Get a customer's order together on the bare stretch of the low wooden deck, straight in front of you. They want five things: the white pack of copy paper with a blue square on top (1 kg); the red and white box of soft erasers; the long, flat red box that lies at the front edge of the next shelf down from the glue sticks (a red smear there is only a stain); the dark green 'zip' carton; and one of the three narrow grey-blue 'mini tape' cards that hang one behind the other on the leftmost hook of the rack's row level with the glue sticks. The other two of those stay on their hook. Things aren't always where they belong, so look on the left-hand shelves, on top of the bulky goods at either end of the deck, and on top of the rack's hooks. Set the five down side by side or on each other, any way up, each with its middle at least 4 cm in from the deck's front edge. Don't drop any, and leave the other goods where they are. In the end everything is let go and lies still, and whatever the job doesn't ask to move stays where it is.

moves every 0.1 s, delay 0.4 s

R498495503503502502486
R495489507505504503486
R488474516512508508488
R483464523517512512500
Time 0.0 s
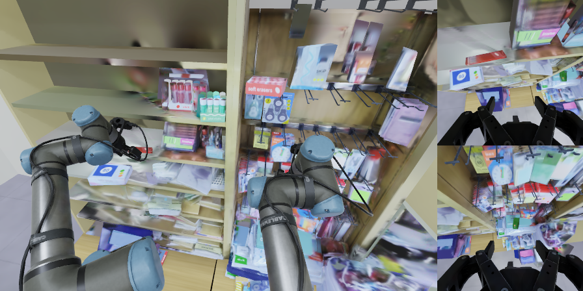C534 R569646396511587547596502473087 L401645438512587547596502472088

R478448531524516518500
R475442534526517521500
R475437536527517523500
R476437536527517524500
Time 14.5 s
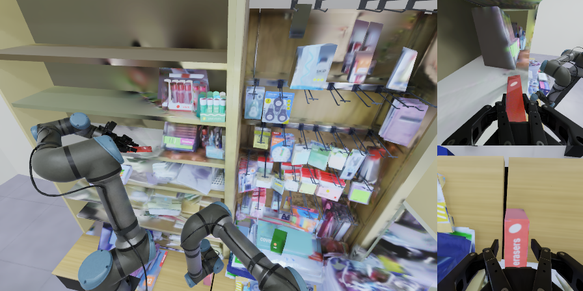C534 R481878431505600502401505510072 L385669490588547507508500400039

R500490498
R499495499
hold
hold
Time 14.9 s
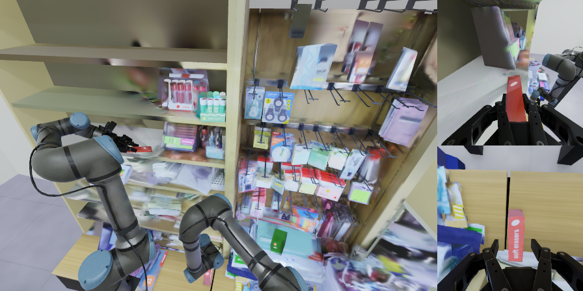C534 R482865430505600502401505510072 L385669490588547507508500400039

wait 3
R501493497 L500493500
R501486495 L500486499
R504466490501498499486 L498483487
R506451487501497499486 L496486475
R513433490502490496487 L493491453
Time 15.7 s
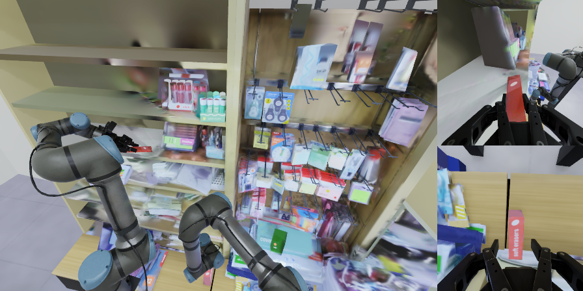C534 R482864430505600502401505510072 L385669490588547507508500400039

R516426496502485494500 L491494440
R519421502503479492500 L495503440499498503490
R520420503503479492500 L501510451498497505490
R520420504503478492500 L512527462496495510490
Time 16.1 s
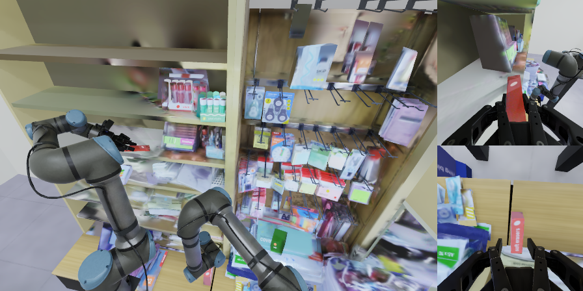C534 R484848425506600503400506506057 L383664482588547507508500400039

R519419503503478492500 L518537465494494512490
R517419504503478492500 L526552465492492517490
R516419504504478492500 L530559463491490518490
R516419505505478492500 L533567465490488520490
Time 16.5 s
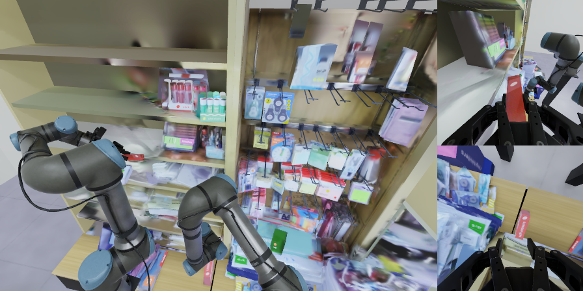C534 R491819426514598510403516481057 L383668463585552508511498401039

R516419504505477492500 L533569468490487519490
R517419505505477491500 L533571474490486518490
R517419504506476491500 L534571477491486517490
R517420504507476490500 L534572480491484517490
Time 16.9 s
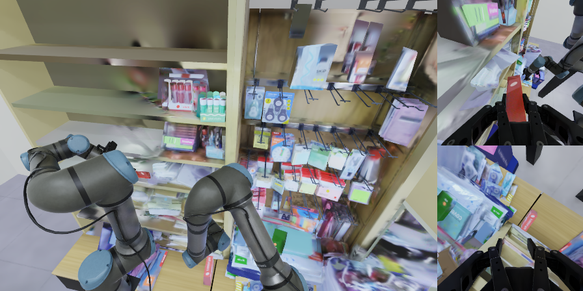C534 R497789428520596519414527456057 L393689450570570511524491403039

R517419504507476489500 L535572481491483517490
R518419505507476488500 L535573482492480517490
R520419504508476488500 L535573483493479517490
R521420504508476487500 L534573484495476517490
